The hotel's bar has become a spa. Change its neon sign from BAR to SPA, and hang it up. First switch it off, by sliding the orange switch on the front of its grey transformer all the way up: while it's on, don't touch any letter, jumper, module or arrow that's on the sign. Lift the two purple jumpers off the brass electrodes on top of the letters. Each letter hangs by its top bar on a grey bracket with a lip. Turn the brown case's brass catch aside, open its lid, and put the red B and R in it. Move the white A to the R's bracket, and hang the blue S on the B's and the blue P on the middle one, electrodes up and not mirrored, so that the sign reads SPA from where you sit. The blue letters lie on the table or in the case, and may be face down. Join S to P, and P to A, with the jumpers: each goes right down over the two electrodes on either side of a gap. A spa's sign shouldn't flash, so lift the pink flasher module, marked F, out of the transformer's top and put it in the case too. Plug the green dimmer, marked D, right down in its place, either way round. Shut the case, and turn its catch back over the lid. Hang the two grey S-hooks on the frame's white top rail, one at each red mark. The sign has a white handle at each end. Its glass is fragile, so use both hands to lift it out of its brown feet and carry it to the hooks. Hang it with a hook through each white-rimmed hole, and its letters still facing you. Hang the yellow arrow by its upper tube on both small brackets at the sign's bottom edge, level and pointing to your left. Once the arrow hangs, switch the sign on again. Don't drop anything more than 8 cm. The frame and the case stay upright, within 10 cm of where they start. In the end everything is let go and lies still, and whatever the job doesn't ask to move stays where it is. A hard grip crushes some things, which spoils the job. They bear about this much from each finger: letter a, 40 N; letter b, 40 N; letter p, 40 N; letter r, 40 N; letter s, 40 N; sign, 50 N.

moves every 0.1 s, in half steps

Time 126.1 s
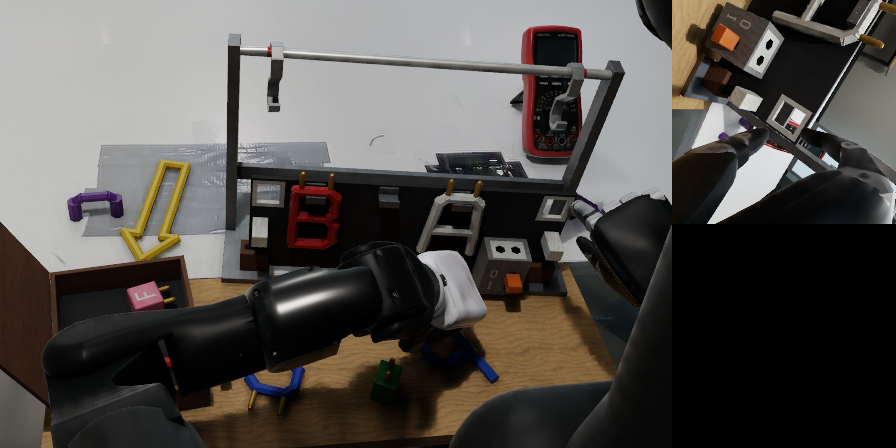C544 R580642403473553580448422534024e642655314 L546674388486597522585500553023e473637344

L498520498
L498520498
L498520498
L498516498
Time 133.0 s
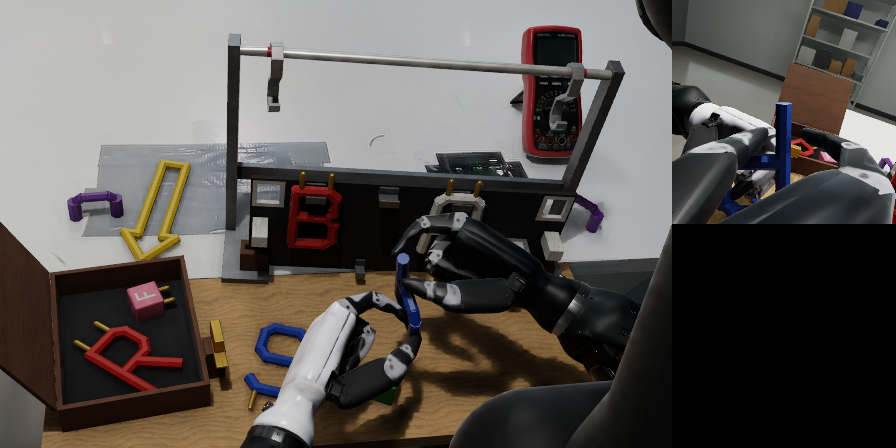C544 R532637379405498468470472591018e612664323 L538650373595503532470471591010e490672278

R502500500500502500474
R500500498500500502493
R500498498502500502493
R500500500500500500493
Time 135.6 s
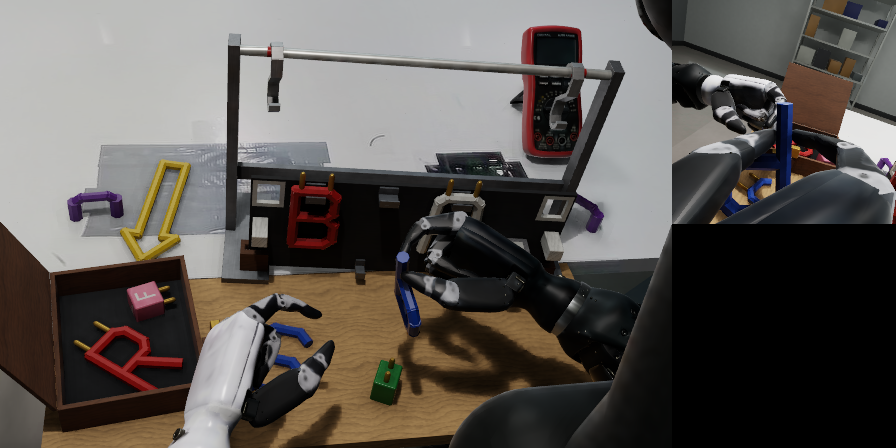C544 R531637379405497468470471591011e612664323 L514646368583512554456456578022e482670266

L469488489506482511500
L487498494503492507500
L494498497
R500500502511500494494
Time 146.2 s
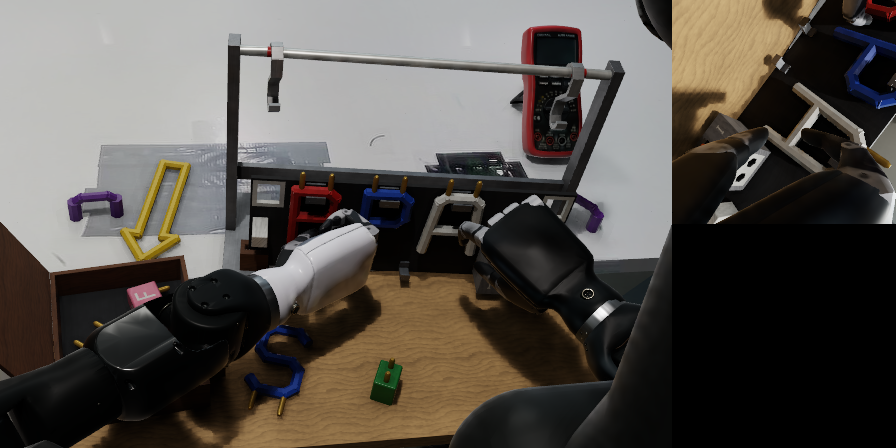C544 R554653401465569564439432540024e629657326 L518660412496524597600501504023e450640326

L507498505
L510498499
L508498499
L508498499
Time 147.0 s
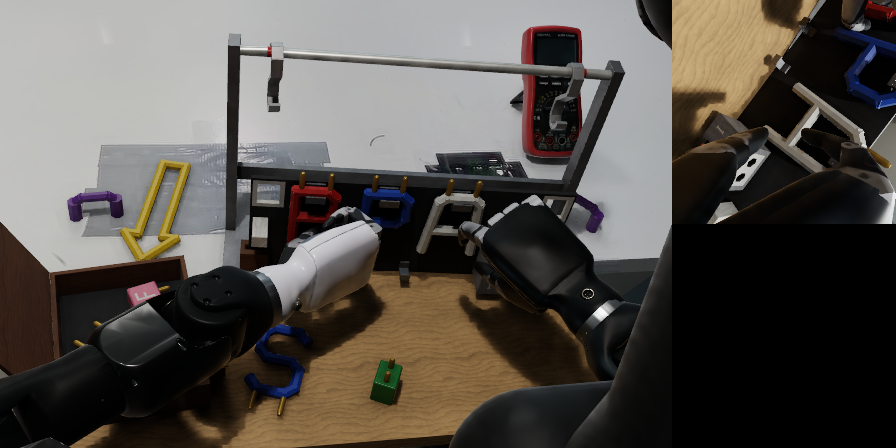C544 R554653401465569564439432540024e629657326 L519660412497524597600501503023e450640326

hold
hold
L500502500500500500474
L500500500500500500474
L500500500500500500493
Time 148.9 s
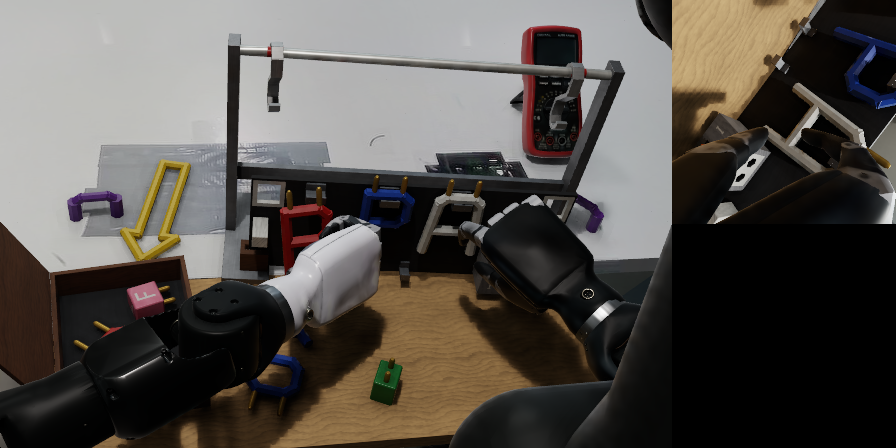C544 R554653401465569564439432540025e629657326 L517659401487547587597489520010e447640323

L468490473459464476493
L463482478461462476493
L456484481459462476493
L456488481457462473493e486474510
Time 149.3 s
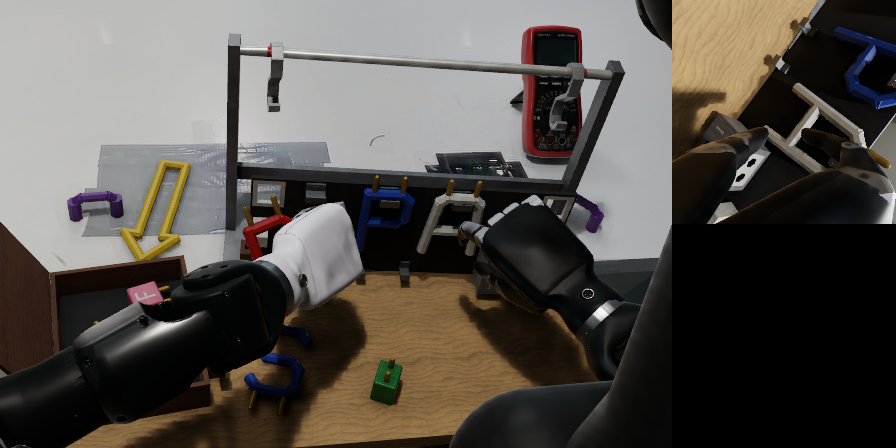C544 R554653401465569564439432540025e629657326 L512658396479573566587484546010e447639323

L454488483459460474493e484472512
L445486488459460478493
L445490488457460475493
L443490491457460475493
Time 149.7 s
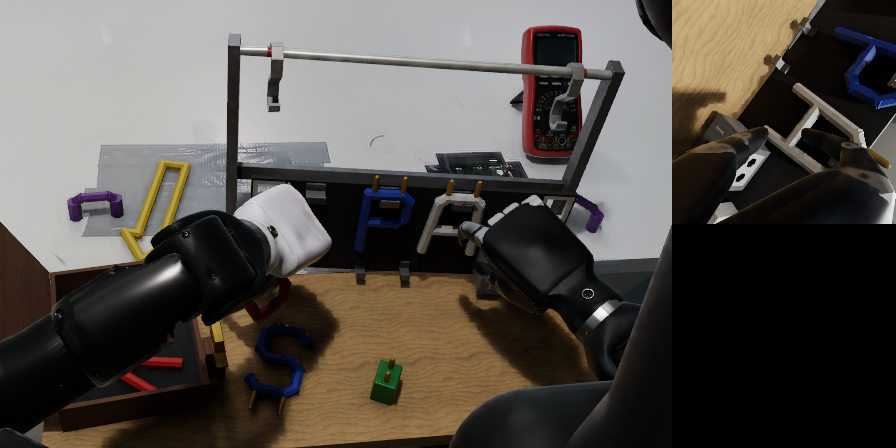C544 R554653401465569564439432540025e629657326 L504657391485595528566488574010e445634326

L438494493457458475493
L438494493457458475493
L438496493457460475493
L440498493457460475493e474464500
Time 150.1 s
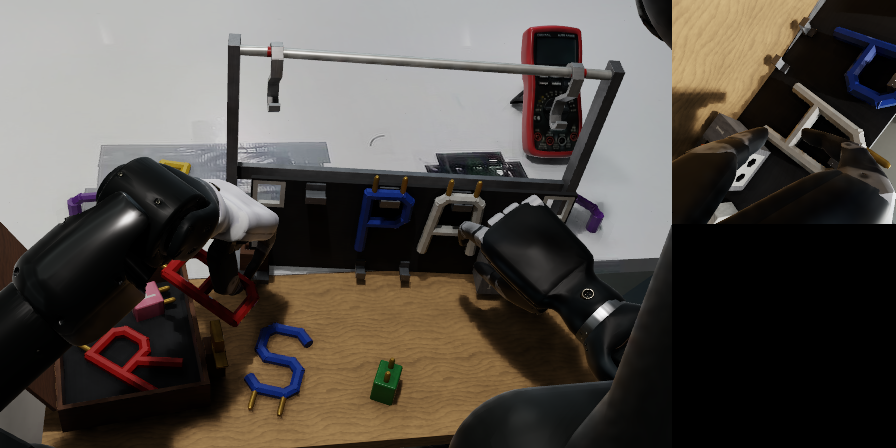C544 R554653401465569564439432540025e629657326 L495657388502600494544505590010e443631326

L436502493455458475493e470460498
L428504491455458477493
L419518486473474488493
L412532483492490499493
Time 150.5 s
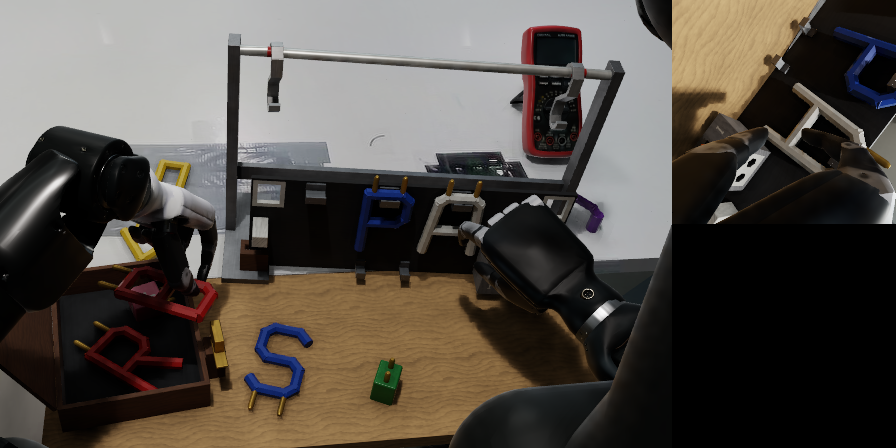C544 R554653401465569564439432540025e629657326 L483659387518595473527521594010e438627324

L429542477e459484451
L450540480e467482463
L468524487
L483508493
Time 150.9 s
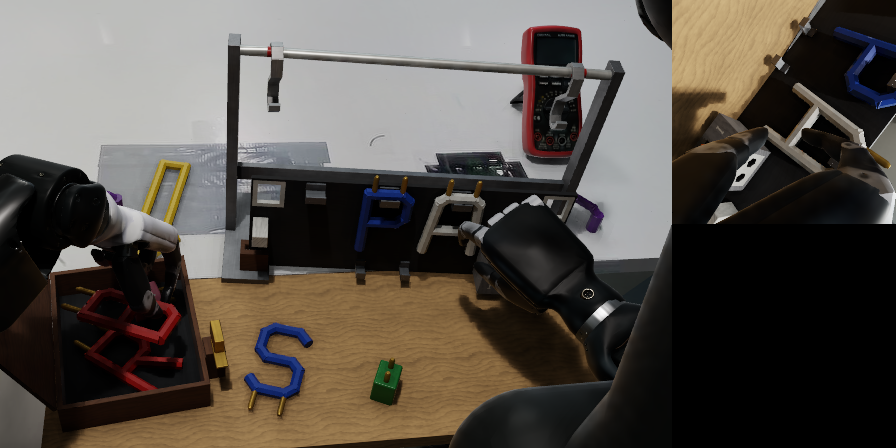C544 R554653401465569564439432540025e629657326 L476664384518594473526522594010e433625318

L491504495
L492502497
L492502497
L492502497
L492502497
L496500497
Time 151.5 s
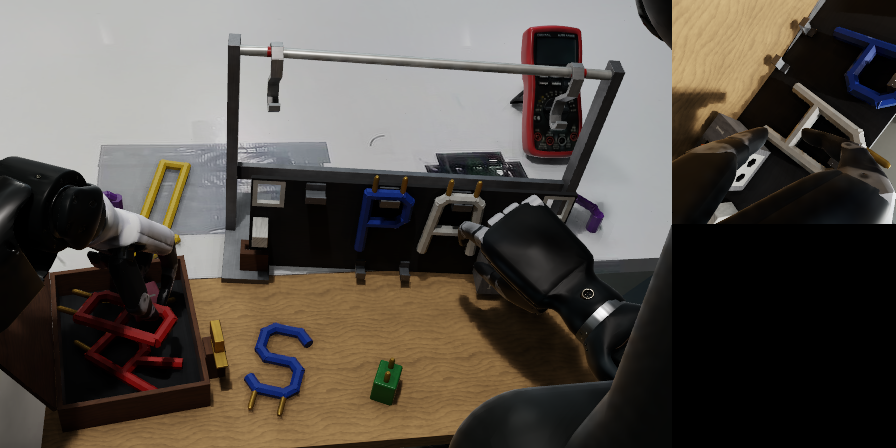C544 R554653401465569564439432540025e629657326 L475665384518594472526523594010e433625318

hold
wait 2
L500516500
L502528500500502498493
L504526499
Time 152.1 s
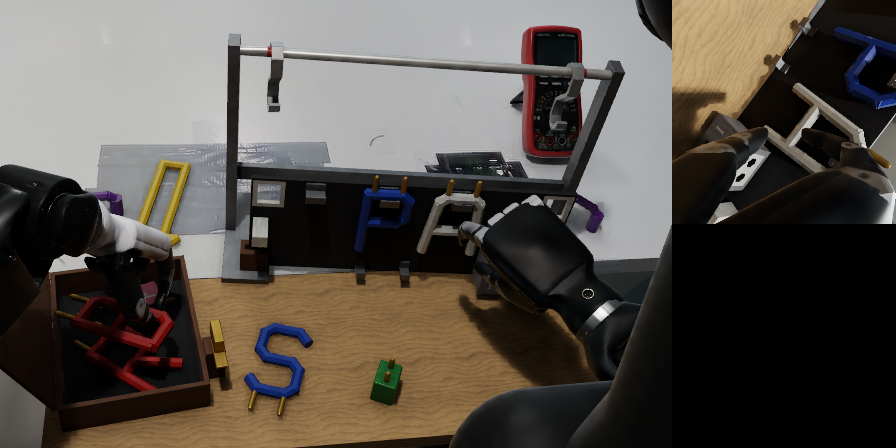C544 R554653401465569564439432540025e629657326 L475667384518594473526522594010e433625317

L508524499
L510522501
L510522501e502502502
L508520501e502500502
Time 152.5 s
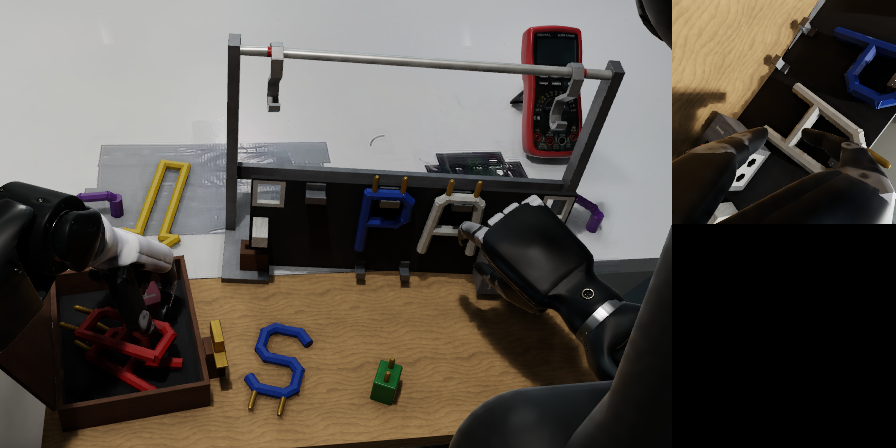C544 R554653401465569564439432540025e629657326 L475671384518594473526522594010e433627316

L504512499
L502510502
L504512503
L504516501
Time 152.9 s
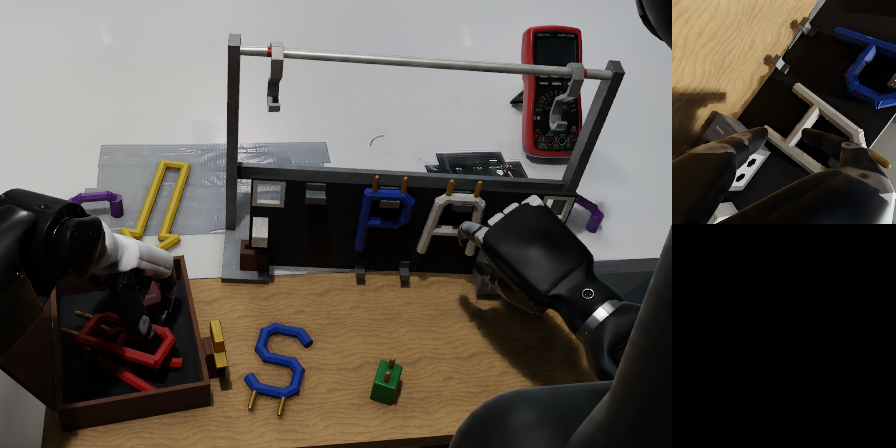C544 R554653401465569564439432540025e629657326 L475673384518594472526522594010e433627316

L504512501
L506506501
L506504501
L506502501
L506502501
L506502501
L506502501
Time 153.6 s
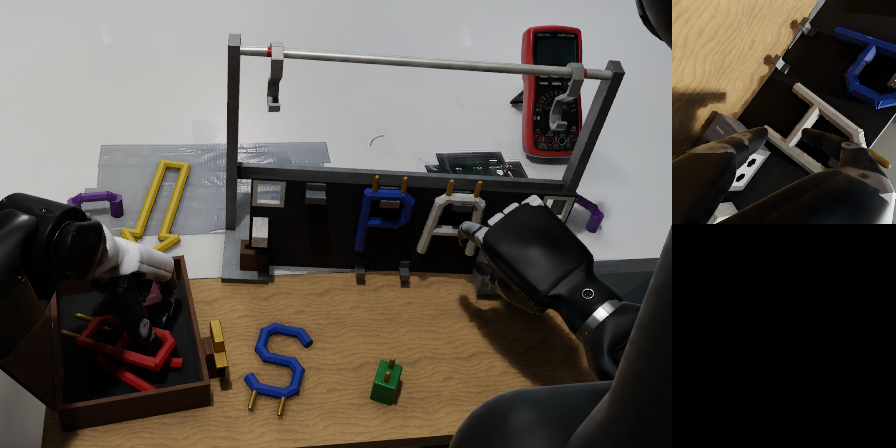C544 R554653401465569564439432540025e629657326 L475674384518594472526522594010e433628316

L504502501
hold
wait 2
R491502495501488494500 L502500500500502498522
R479504491504476486500 L500500500500502498522
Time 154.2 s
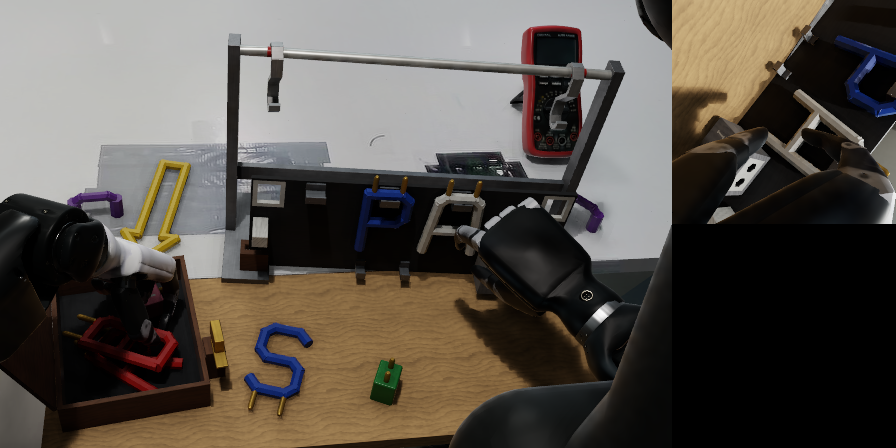C544 R553654400464569562436433537025e630656327 L475674384518594472527522594016e434628316

R461506480507460477500 L500500500500500500514
R448506472510452473500 L500500500500500500505
R429508463512446472500 L500488502
R417508457513444470500 L499476504
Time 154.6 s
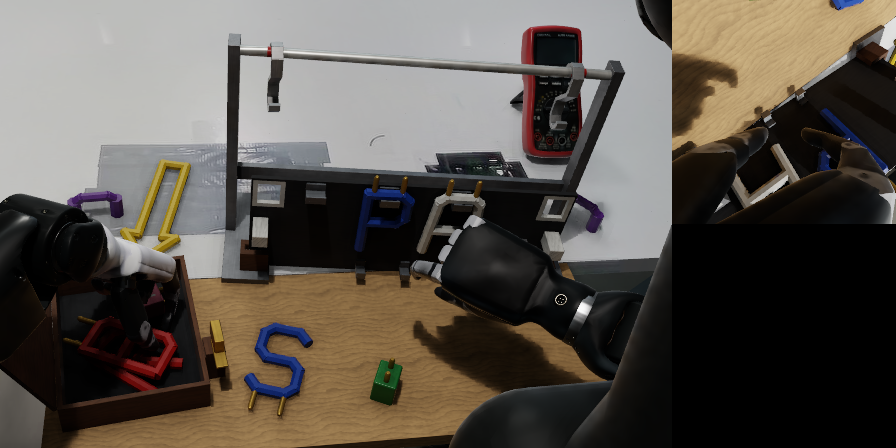C544 R541657392457574552416446508025e631650337 L476674384519594472527522594022e434627317

R408510454513444470500 L497454510
R400510455512444472500e454434602 L493436517
R399518457512444473500e440426604 L489452517
R406520466514442472500 L490476511
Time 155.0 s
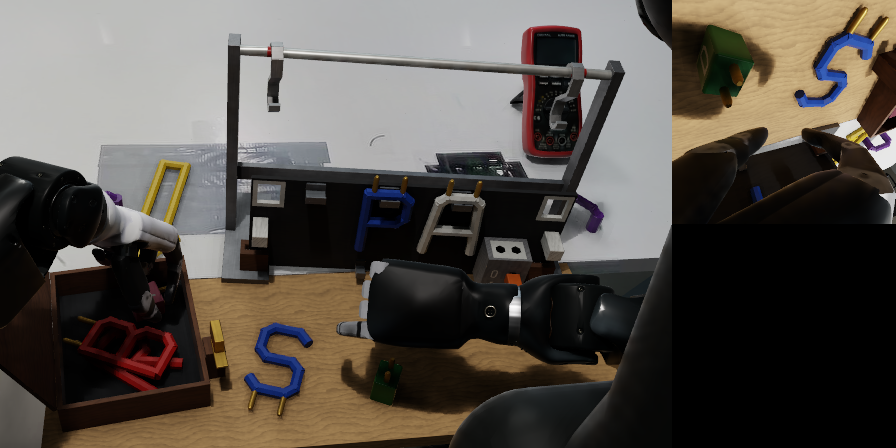C544 R523664381456581539411465471025e623640353 L476666387519594473528521594022e433624319

R424520481514450476500 L494492501
R433522486511458479500 L492498497
R456518495508470485500e441434556 L492498497e490484499
R469508503508480489500e455444542 L492498499e490482499
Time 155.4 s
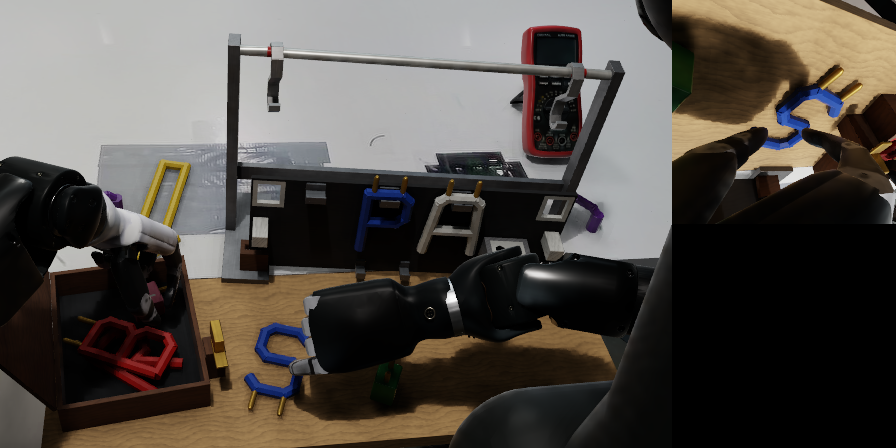C544 R513670377457585531418478447025e611630364 L476666385519594471528523593022e433623319

R484498510507490495500 L491496503
R491494507 L497494504
R496494501
hold
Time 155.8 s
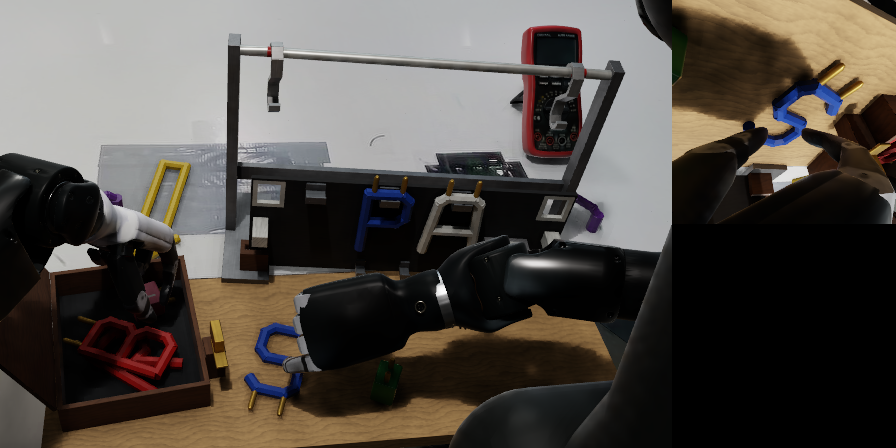C544 R511670378458585531419480444025e608626366 L475666386518594472527523594022e432622319

hold
hold
hold
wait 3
R498512502
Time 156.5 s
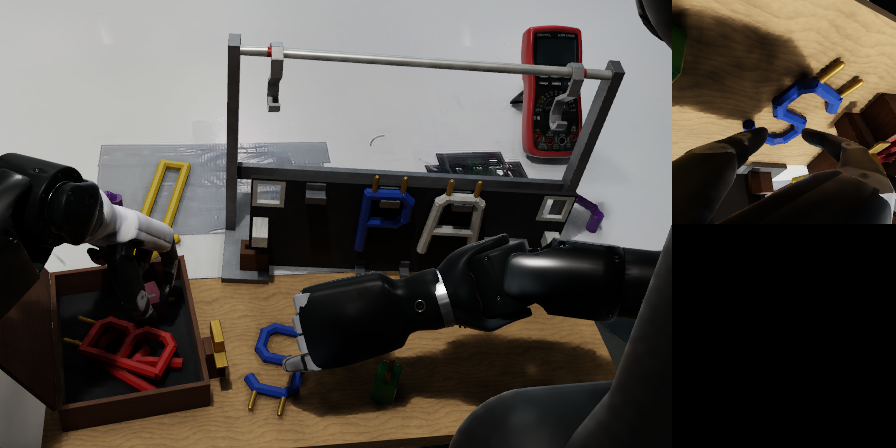C544 R511670378457585532419480444025e608626367 L475666386518594472527523594023e432622319

R495522503
R495526503
R496522501e488482510
R498520500e490476515
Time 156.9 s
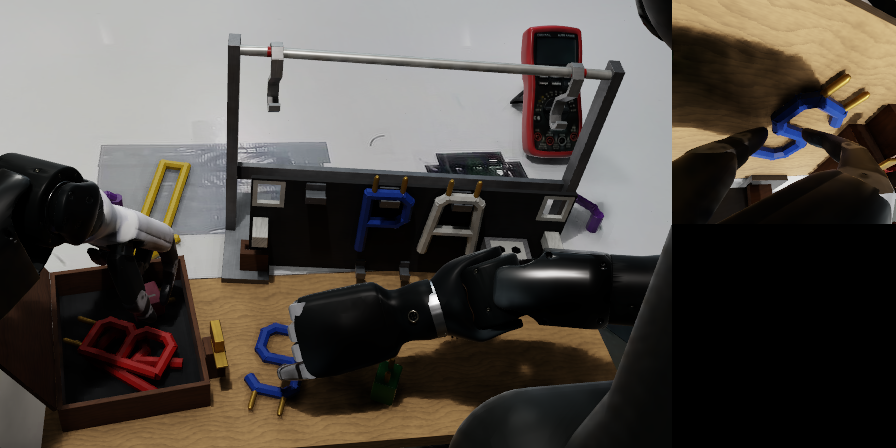C544 R510674378457585531419479445025e606626367 L475666386518594472527523594023e432622319

R501508504
R497502508
R495510505
R495516503e482478511
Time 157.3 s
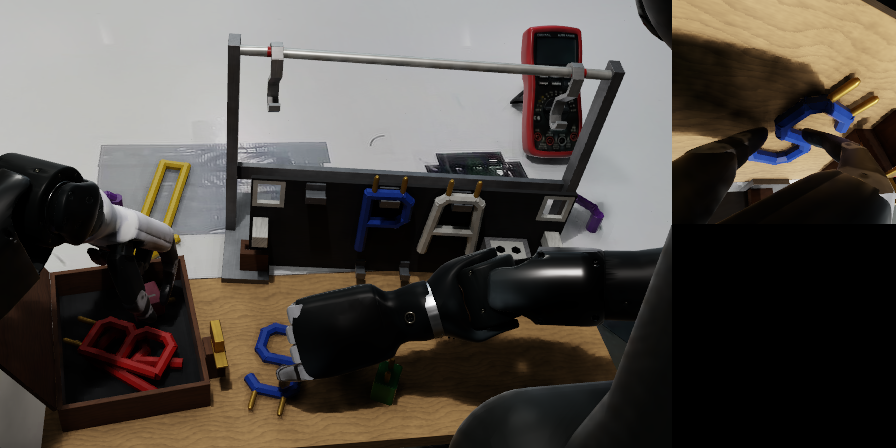C544 R510676379457585531419479445025e605624368 L475666386518594472527523594023e432622319

R496510501e484470514
R500504502
hold
hold
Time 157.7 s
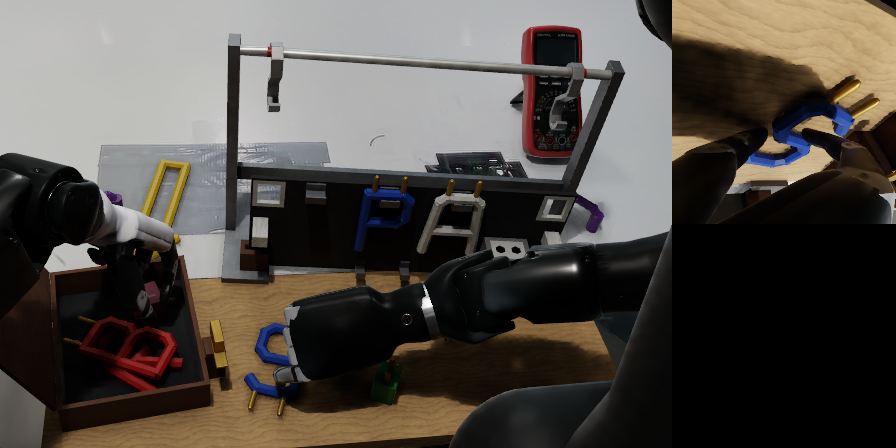C544 R509677379457585532420480444025e603621370 L475666386518594472527523594023e432622319

hold
R502504500
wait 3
R502502500500500500473
R500500500500500500473
R500498500500500500493
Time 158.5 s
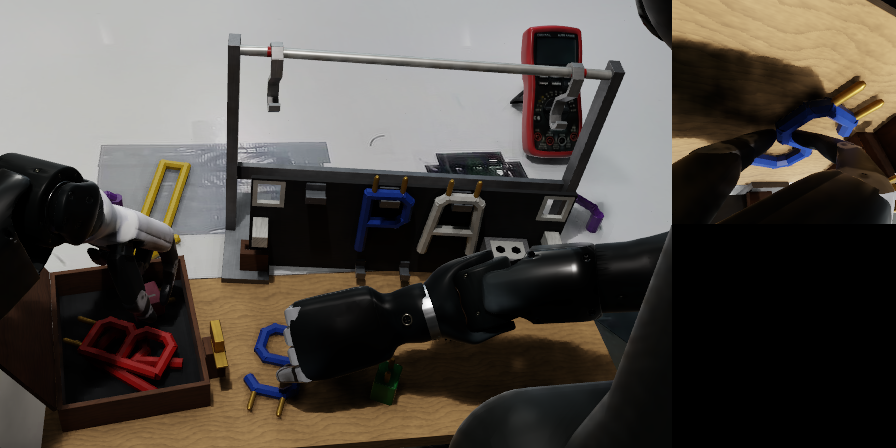C544 R509677379457585531420480444011e603620370 L475666386518594472527523594023e432622319

R498498500500500500493
R498498500500500500493
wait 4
R502482498
R502464498
R500462526508510501493
R497466560518524505493e501474510
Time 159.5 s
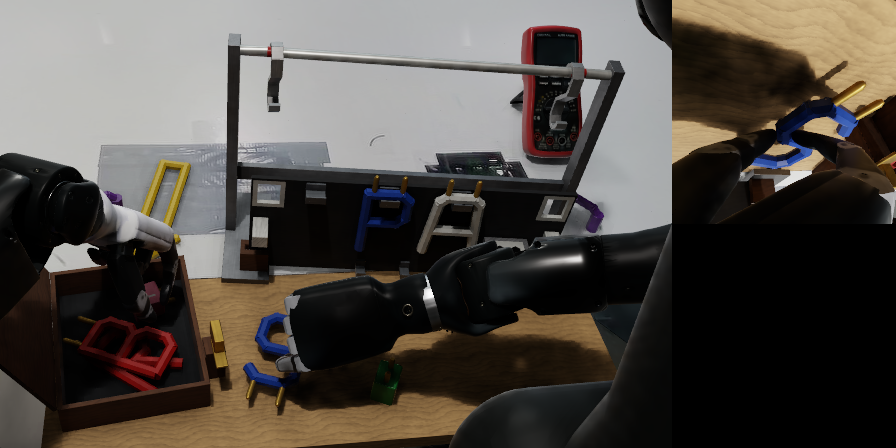C544 R509673382459584536417481448011e604619370 L475666386518594472527523594023e432622319

R501478561517542507493e504498501
R505484549515554506493
R505492519505560507493
R507506495497562508493
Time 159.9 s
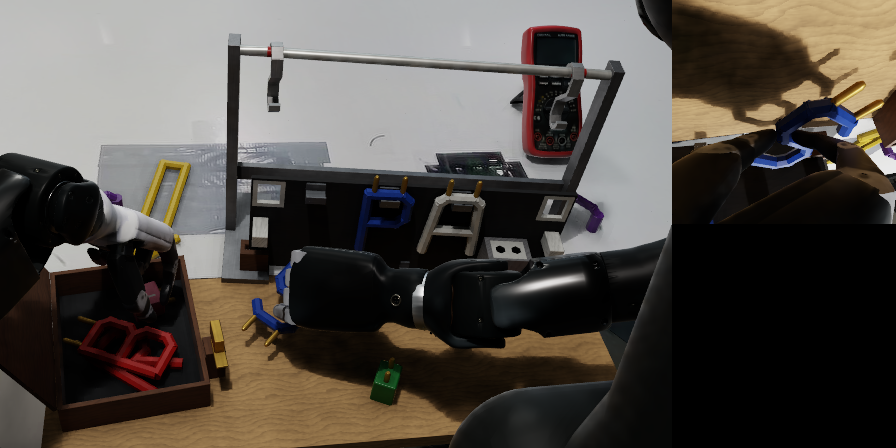C544 R511669393476578558403482484011e603623369 L475666386518594472527523594023e432622319

R501510468491560509493e473592451
R499514455485560506493e460600441
R498520445479552507493
R494520443481544505493
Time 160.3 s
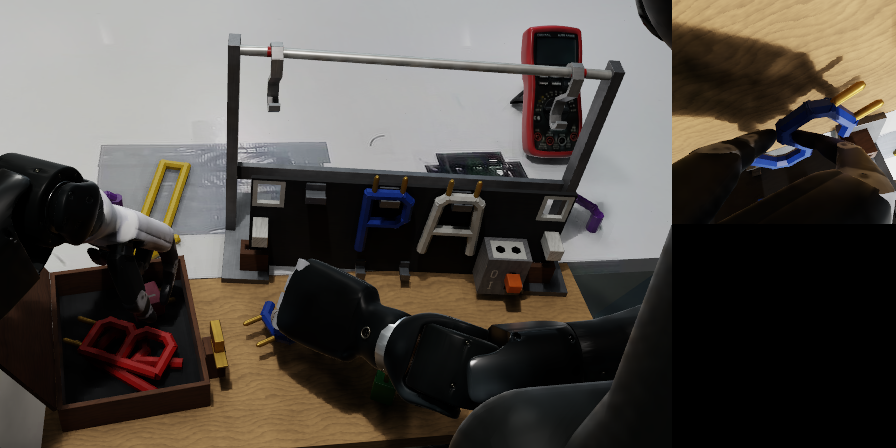C544 R513671389496582558404480522011e597636361 L475666386518594472527523594023e432622319

R494510457487530504493e459558449
R489506466489518504493e471552451
R495510477491510503493
R498508488
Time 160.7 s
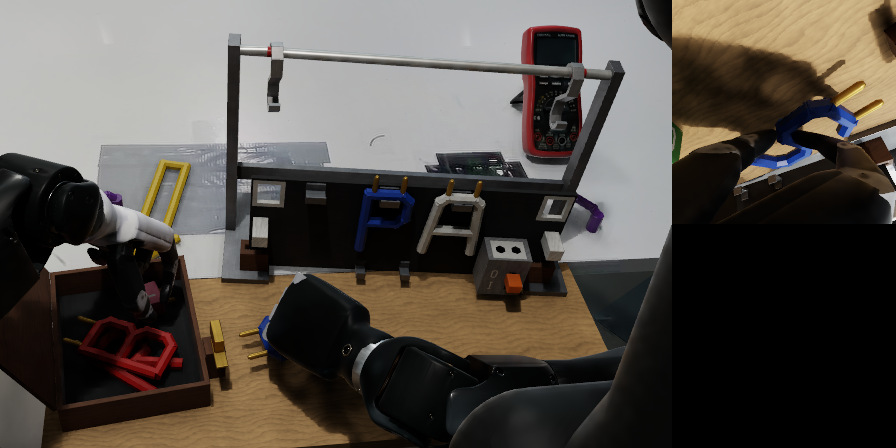C544 R512672383504585552410481538011e591644353 L475666386518594472527523594023e432622319

hold
hold
hold
hold
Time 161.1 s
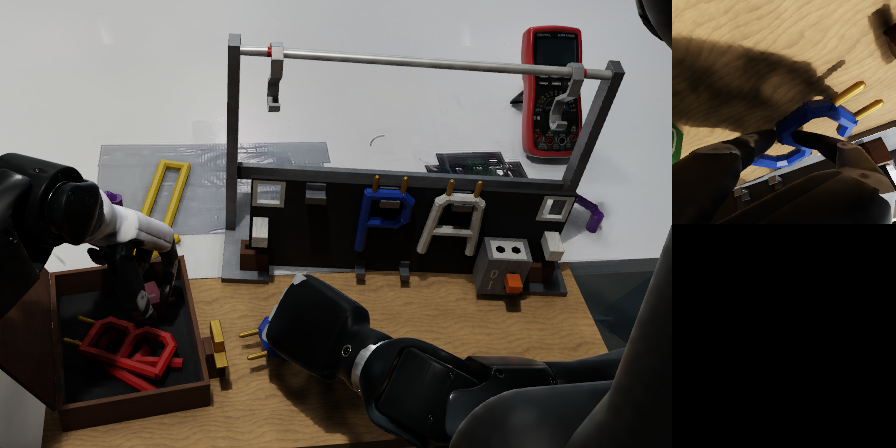C544 R512672383504585552410480538011e591645352 L475666386518594472527523594023e432622319

hold
R500508500
R500514500
R498516498e500530470
R498512500e499534464
R497518493
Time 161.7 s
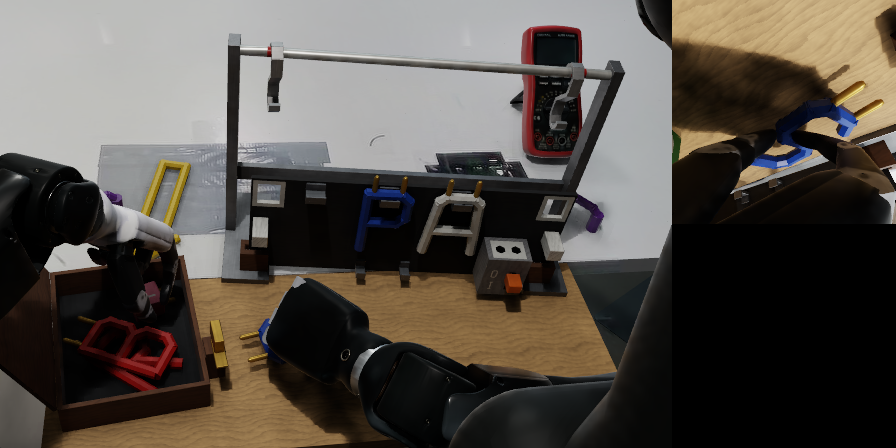C544 R512674383504585553410481538011e591649348 L475666386518594472527523594023e432622319

R497520493
R498516498e497526467
R498508498e498522471
R499510494
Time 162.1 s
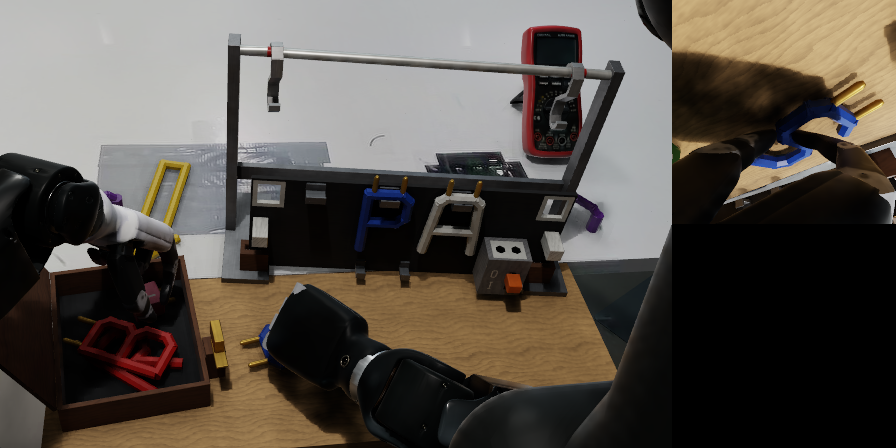C544 R512676383504585552410481539011e591652344 L475666386518594472527523594023e432622319

R497504495
R496500497
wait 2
R498500500500500500522
R498500500500500500522
